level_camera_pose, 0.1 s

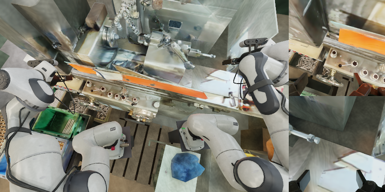R 513 674 449, -7 89 44, 99 2 12, 88. L -494 677 348, -3 89 46, 100 -1 9, 88. Camera 1059, -2 94 33, 100 2 0
R628669362493589544599502512088 L376669337497589546600499509088

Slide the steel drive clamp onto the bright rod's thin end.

L374666338497587549600501503088
